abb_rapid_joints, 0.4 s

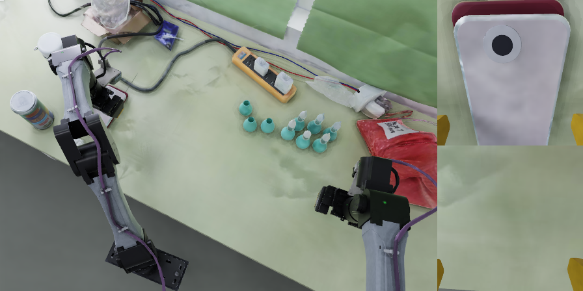R joints 9 85 73 -69 1 9, 282 -190 148, 16 0 -99, 0 -100 0, 92. L joints 40 138 123 -75 0 47, 354 532 45, -1 0 -100, -12 -99 0, 92. Camera 36 39 1049, 31 12 -94, 36 -93 0
T_ROB_R: MoveAbsJ [8.9,84.8,72.9,-69.2,1.5,8.6], vmax, fine, tool0;
T_ROB_R: g_MoveTo 92.2;
T_ROB_L: MoveAbsJ [40.5,138.1,122.7,-75.3,-0.3,47.0], vmax, fine, tool0;
T_ROB_L: g_MoveTo 91.7;

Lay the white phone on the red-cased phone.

T_ROB_R: g_MoveTo 92.7;
T_ROB_L: MoveAbsJ [44.9,115.2,107.1,-64.7,5.8,30.4], vmax, fine, tool0;
T_ROB_L: g_MoveTo 92.8;
